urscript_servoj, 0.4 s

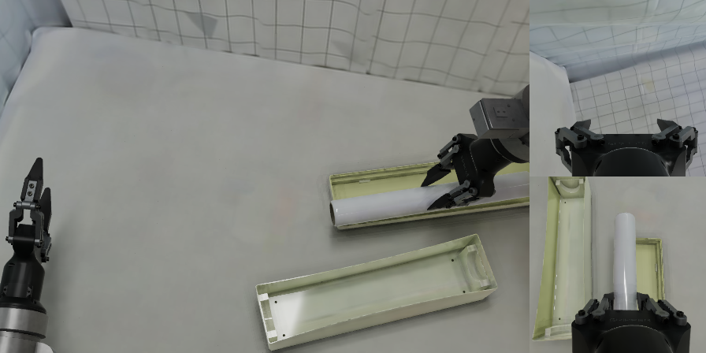R joints 45 68 -137 81 61 21 -39, 461 -209 93, -13 36 -92, 94 33 0, 34. L joints 122 -69 -31 -121 -101 -24 22, 356 312 197, 99 14 0, 3 -20 98, 101. Camera 67 -35 990, 39 7 -92, 18 -98 0
servoj([0.7899, 1.1805, -2.3909, 1.4180, 1.0682, 0.3698, -0.6757]) # right
rq_move(170) # right
servoj([2.1353, -1.2032, -0.5414, -2.1058, -1.7687, -0.4112, 0.3843]) # left
rq_move(3) # left

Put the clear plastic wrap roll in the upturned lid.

servoj([0.7258, 1.1871, -2.3773, 1.2983, 1.0905, 0.4020, -0.7246]) # right
rq_move(255) # right
rq_move(0) # left
